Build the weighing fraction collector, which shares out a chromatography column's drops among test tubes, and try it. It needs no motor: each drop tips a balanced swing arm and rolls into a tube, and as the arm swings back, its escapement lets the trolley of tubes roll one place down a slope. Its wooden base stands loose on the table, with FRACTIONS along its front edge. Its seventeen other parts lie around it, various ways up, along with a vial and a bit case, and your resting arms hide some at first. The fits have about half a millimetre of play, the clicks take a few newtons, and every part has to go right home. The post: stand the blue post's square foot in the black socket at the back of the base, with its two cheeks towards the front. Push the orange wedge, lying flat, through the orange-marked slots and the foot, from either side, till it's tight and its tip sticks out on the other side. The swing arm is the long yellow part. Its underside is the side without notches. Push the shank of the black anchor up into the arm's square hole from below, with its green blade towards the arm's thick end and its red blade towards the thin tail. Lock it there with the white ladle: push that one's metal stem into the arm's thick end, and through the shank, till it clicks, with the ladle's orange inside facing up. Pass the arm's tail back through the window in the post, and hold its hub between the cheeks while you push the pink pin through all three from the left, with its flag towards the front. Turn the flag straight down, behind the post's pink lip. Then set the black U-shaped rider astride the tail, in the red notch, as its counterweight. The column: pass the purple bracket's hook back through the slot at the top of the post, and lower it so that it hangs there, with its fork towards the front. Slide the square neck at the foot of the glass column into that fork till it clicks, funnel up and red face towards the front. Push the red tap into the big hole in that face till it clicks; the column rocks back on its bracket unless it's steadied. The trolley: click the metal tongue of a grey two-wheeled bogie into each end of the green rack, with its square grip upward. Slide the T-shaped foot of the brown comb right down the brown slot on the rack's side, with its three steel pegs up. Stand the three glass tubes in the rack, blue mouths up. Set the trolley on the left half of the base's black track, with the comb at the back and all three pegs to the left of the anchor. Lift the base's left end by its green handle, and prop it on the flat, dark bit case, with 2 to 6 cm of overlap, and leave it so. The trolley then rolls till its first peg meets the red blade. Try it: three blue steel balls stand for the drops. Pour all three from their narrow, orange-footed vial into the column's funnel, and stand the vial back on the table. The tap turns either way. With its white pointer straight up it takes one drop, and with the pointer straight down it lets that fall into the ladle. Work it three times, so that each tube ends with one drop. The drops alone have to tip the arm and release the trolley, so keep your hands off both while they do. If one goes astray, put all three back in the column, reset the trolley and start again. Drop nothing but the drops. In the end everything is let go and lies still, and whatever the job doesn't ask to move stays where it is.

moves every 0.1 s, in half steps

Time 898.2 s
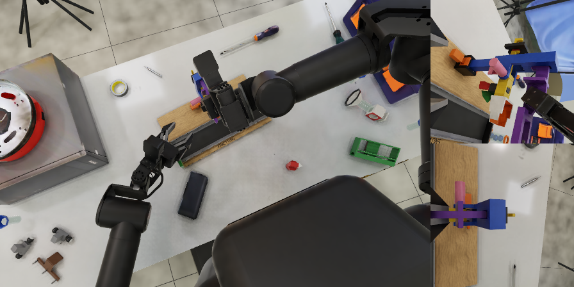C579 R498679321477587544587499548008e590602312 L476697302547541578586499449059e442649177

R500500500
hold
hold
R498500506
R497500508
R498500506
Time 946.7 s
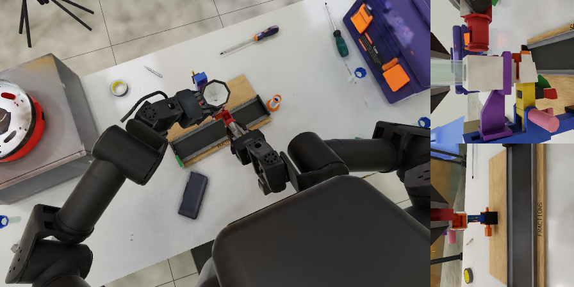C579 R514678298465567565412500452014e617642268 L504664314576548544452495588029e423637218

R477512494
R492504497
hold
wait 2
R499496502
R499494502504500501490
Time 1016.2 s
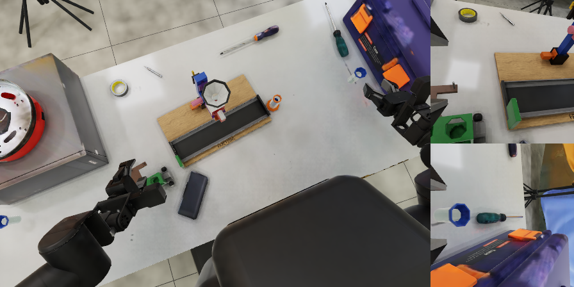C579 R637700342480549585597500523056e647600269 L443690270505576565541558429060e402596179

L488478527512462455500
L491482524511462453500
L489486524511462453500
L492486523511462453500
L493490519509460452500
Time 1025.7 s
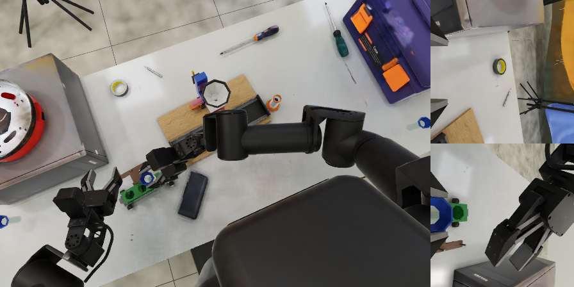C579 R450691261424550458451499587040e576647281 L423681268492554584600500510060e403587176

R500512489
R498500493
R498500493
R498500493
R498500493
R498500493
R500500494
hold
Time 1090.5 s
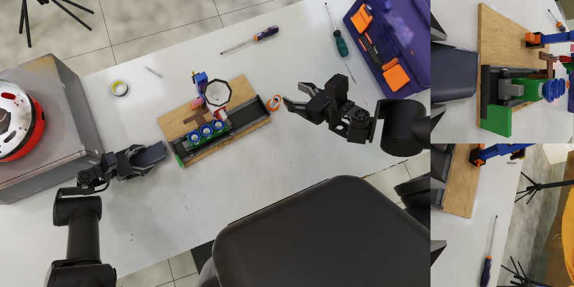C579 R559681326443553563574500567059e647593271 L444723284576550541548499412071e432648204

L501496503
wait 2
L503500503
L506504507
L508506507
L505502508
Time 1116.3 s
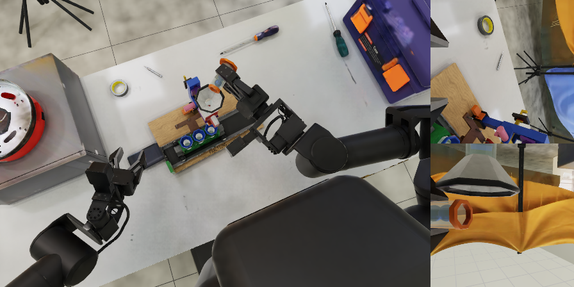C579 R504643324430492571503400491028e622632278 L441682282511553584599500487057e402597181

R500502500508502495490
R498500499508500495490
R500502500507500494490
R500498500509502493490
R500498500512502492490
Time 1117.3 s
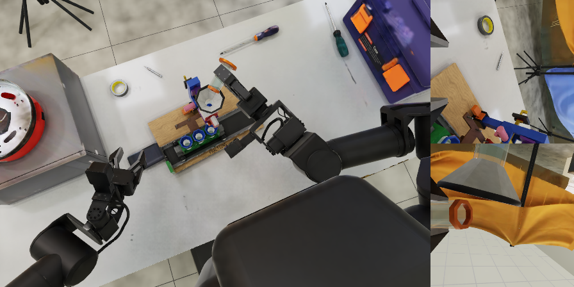C579 R504640323430486570492404473028e620633280 L441682282511553584599500487057e402597181

hold
Re503504492
R502504501e503504492
R505506504
R504506501
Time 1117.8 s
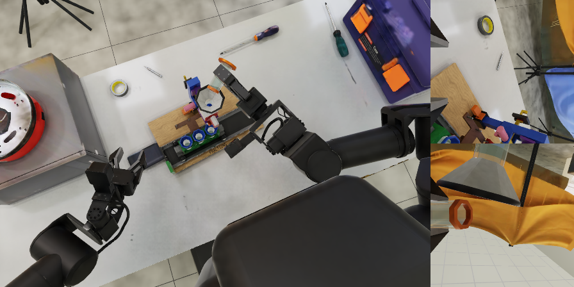C579 R504640323429486569492404473028e621633279 L441682282511553584599500487057e402597181

R504506501
R503504503
R501504503
R503504503
R503504503
R501504503
R501504503
R504504501
R504504501
R502504501
R501504503
R501504503
R503504503
R504504501
R502504501
R501504503
R501504503
R504504501
R504504501
R501504503
R501504503
R504480501499502502490
R504458501
R527452508484506520490
R551462517467510537490
R561506514461514543490
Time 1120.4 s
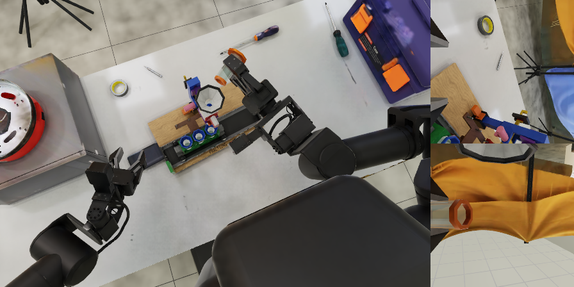C579 R508633324434486574505401485028e623631278 L441682282511553584599500487057e402597181

R563540515460514545490
R567570516456514544490
R570574517458516544490
R572586518458518544490
R573598521459516542490
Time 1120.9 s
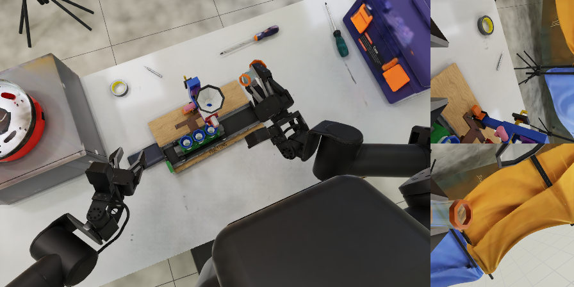C579 R525650328451492587552417522028e632633262 L441682282511553584599500487057e402597181

R573604521459516542490
R574608519457516542490e514504445
R570612517456516544490e506510449
R571618515456516544490
R569622515460516541490
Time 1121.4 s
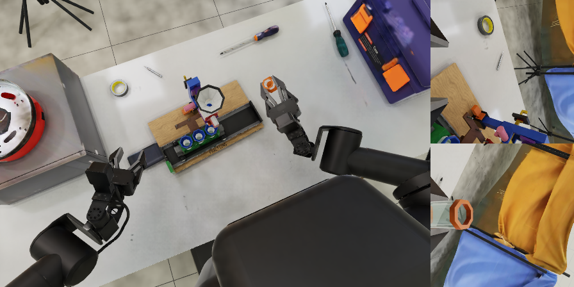C579 R542677333462509592583460538028e634635251 L441682282511553584599500487057e402597181

R565624513462514539490
R558628511466512534490
R555630512469512531490
R542620507476510523490
R531608507484508515490e441546476
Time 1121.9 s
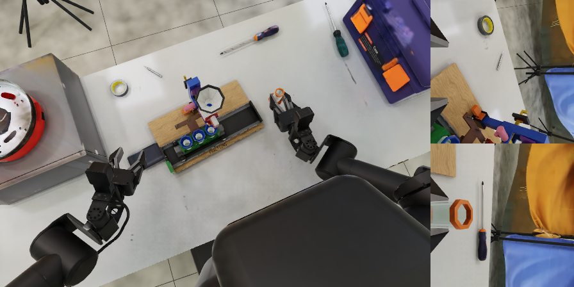C579 R554707335465524591593496536028e625644244 L441682282511553584599500487057e402597181

R515582506491504507490e449538483
R513558505496504500490
R506526507
R503508503
hold
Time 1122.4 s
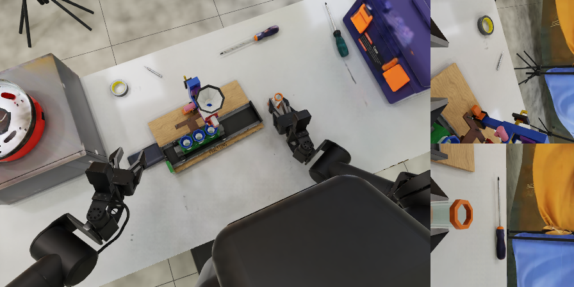C579 R556717335467526591594499535028e618649242 L441682282511553584599500487057e402597181

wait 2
R499506502
R500512500
R500512500
R498512499
R498514499
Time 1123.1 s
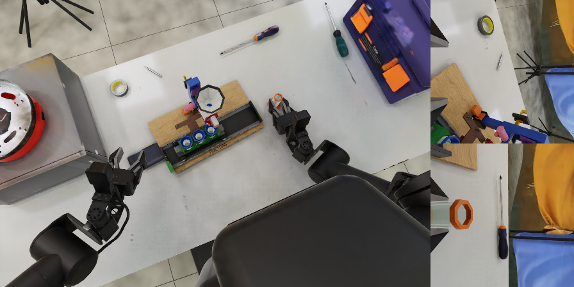C579 R556720336467526591594499534028e616650242 L441682282511553584599500487057e402597181

R498512499
R498508499
R498504499
R496504499
R496506499
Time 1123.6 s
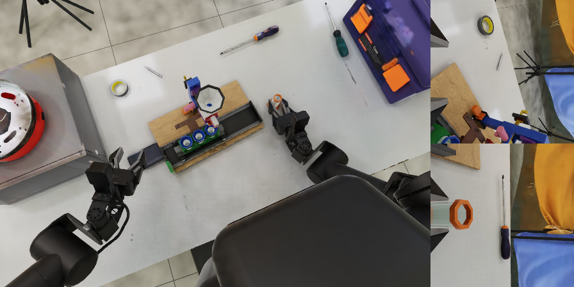C579 R556721336467526591594499534028e614651242 L441682282511553584599500487057e402597181

R496504499
R499504497
R499504497
R499504497
R500504496
R500504496
R499504497
R499504497
R500504496
R500500500
hold
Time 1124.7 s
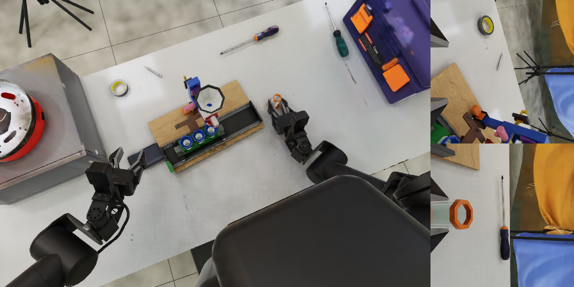C579 R556721336467526591594499535028e614651243 L441682282511553584599500487057e402597181

hold
hold
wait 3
R501500498500500500517
R501500498500500500517
R500500500500500500514
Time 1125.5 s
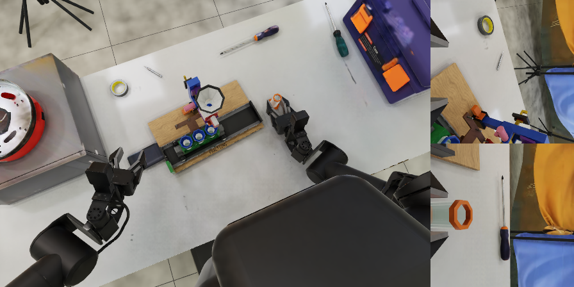C579 R556721336467526591594499535040e614651243 L441682282511553584599500487057e402597181

hold
hold
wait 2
R504498489
R508496477
R514492462
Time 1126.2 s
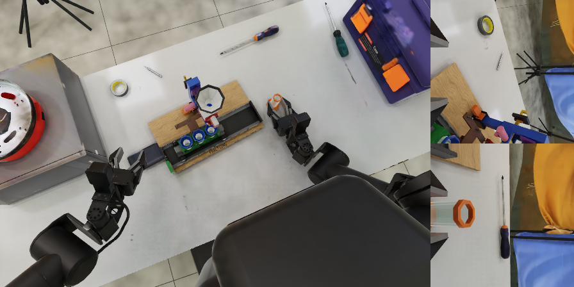C579 R557720333467526591594499534043e617649241 L441682282511553584599500487057e402597181

R515488452
R496468437494498498500
R476448425489494496500
R447428429484490496500
R434424437483490494500
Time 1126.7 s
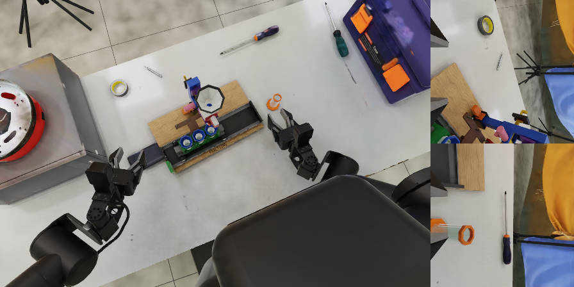C579 R552709318466535587593498537043e629640237 L441682282511553584599500487057e402597181

R422416446482490496500
R421418449481490495500
R419414455481490495500e509490510
R418412457481490495500e495506509
R419408466482492496500
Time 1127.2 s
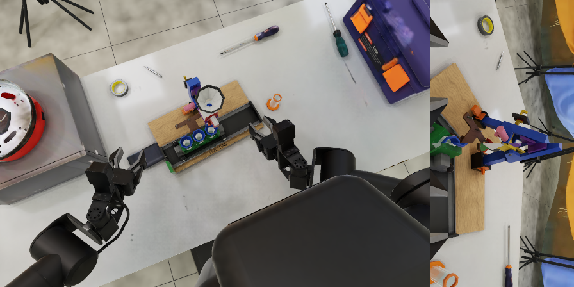C579 R533690305463555575589499545043e632637240 L441682282511553584599500487057e402597181

R416408469484490496500
R412406472486490497500
R412408472484492496500
R418412478485492499500
R426418488489494500500
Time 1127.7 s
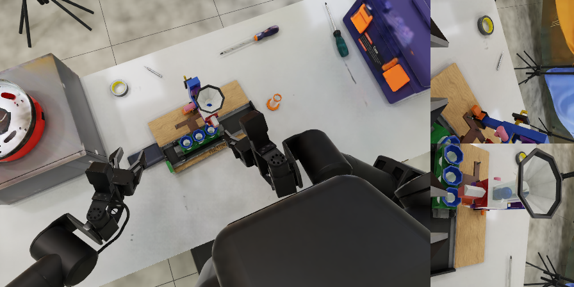C579 R513671295461569561585502552043e613651246 L441682282511553584599500487057e402597181

R446440495494496500500e387546501
R460458498496498500500e412530495
R483482500
R492492505
R499500504
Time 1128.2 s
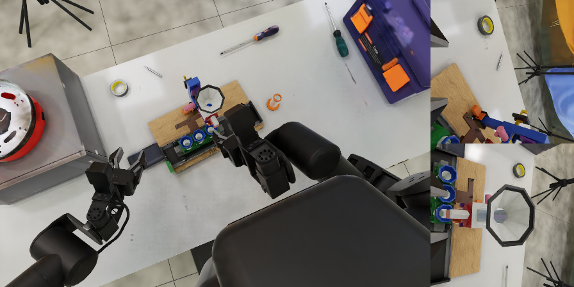C579 R507664294461571558584503553043e599656246 L441682282511553584599500487057e402597181

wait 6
R497508509507500505500
R493516514514502507500
R491528507518500509500
R487534506521498512500
R490538505520498509500e545482487
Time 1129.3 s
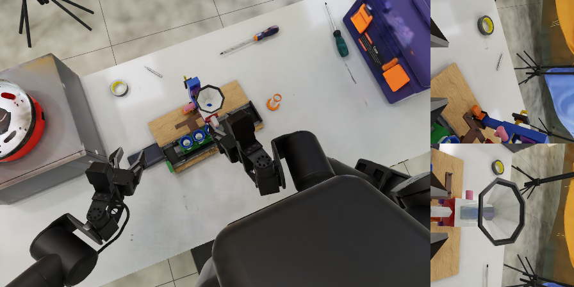C579 R504667299456557569585503552043e607654245 L441682282511553584599500487057e402597181

R491536501514498507500e530488488
R492530499511500506500
R496524499508500503500
R496520499505500504500
R497516503507500505500
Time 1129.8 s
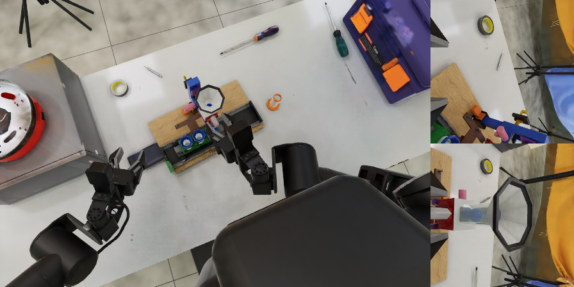C579 R501672302453545576586503552043e611652243 L441682282511553584599500487057e402597181

R497520501508498503500
R497518501508500503500
R499514497
R498512495502498501500
R496508499503498503500
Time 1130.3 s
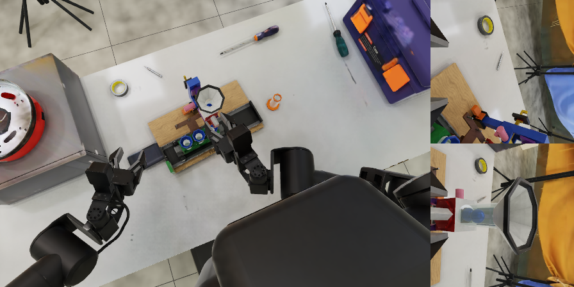C579 R500674303451539578585502552043e612652243 L441682282511553584599500487057e402597181

R501510498502500501473
R501508496501500498473
R502504494498500499482
R500504496
R501502496
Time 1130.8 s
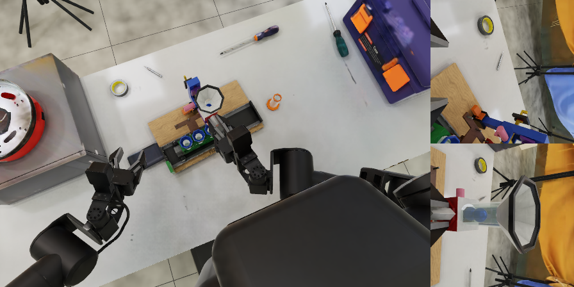C579 R500675303452539578585502552017e612652243 L441682282511553584599500487057e402597181

R501502496
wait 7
R501500498495498507500
R501500498492498516500
R502500501482498532500
R502506501473498543500
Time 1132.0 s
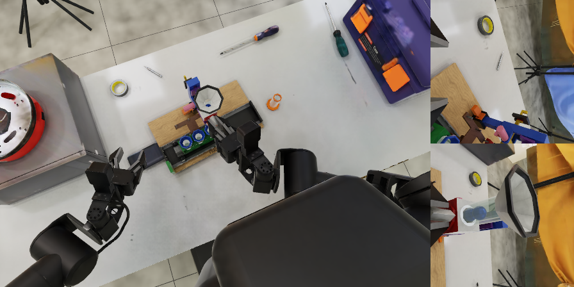C579 R500674302444538574583519553017e615651241 L441682282511553584599500487057e402597181

R507508505469498555500
R506508502465498562500
R509510503463500561500
R508508503463500561500
R506508502462498563500
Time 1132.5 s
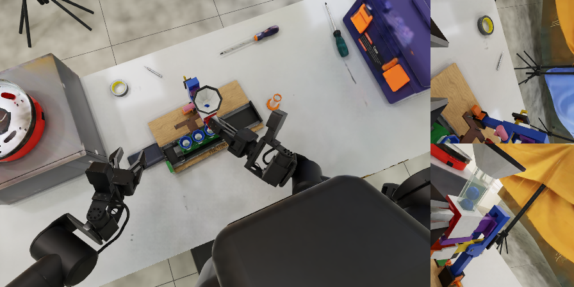C579 R500674302424521562553575539017e619648234 L441682282511553584599500487057e402597181

R506506502462498563500
R505506504462500563500e481506470
R503504503462500563500e475510474
R503506503462500563500
R500504504463500561500
